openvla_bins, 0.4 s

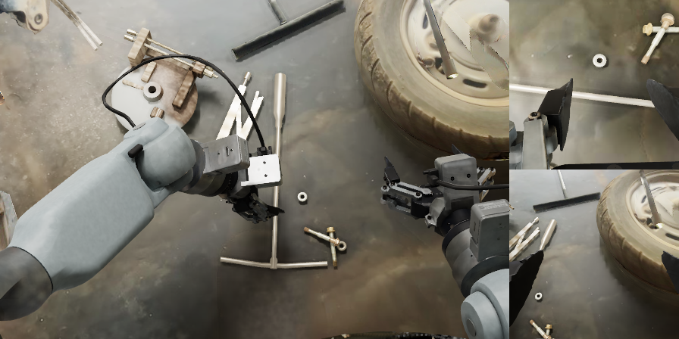R 227 -24 1009, -16 -60 78, 98 -17 8, 92. L 40 38 1206, 56 19 81, 9 95 -28, 61. Camera 1234, 0 -28 -96

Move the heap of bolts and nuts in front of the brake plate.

128 128 128 128 128 128 255 145 148 125 128 143 176 171
